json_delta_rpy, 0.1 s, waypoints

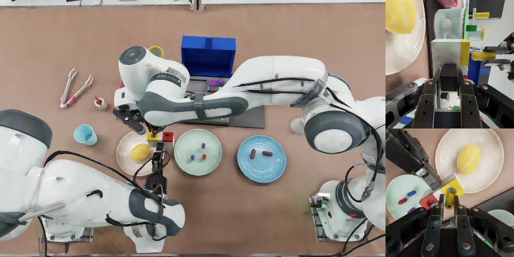R 228 178 183, -20 0 -98, 58 81 -12, 15. L 167 159 122, 96 -1 -26, 26 -1 96, 22. Camera -81 26 1034, 34 1 -94, 0 -100 -1

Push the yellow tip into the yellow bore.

{"right": {"position": {"x": -4.0, "y": 4.0, "z": -8.0}, "rotation": {"roll": 0.1, "pitch": 0.5, "yaw": 0.2}, "grip": 0.00}, "left": {"grip": 0.00}}
